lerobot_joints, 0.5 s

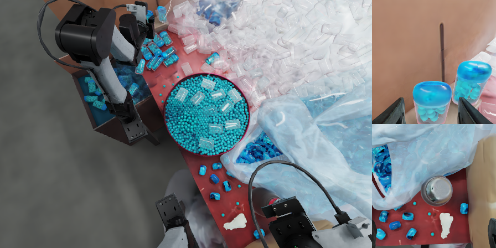R joints -13 77 99 -84 -5 -11, 275 -274 307, 48 -1 -88, 0 -100 1, 98. L joints 53 100 24 64 2 0, 252 564 97, 60 77 -22, 79 -62 0, 48. Camera 118 -70 723, 11 22 -97, 89 -45 0
{"right_j1.pos": -12.6, "right_j2.pos": 76.9, "right_j3.pos": 98.7, "right_j4.pos": -83.8, "right_j5.pos": -5.3, "right_j6.pos": -11.2, "right_grip.pos": 100, "left_j1.pos": 53.4, "left_j2.pos": 100.4, "left_j3.pos": 23.6, "left_j4.pos": 64.1, "left_j5.pos": 1.8, "left_j6.pos": 0.3, "left_grip.pos": 49}

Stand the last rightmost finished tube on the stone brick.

{"right_j1.pos": -12.6, "right_j2.pos": 76.9, "right_j3.pos": 98.7, "right_j4.pos": -83.8, "right_j5.pos": -5.3, "right_j6.pos": -11.2, "right_grip.pos": 100, "left_j1.pos": 40.3, "left_j2.pos": 64.5, "left_j3.pos": 20.2, "left_j4.pos": 11.8, "left_j5.pos": -1.6, "left_j6.pos": 5.6, "left_grip.pos": 52}
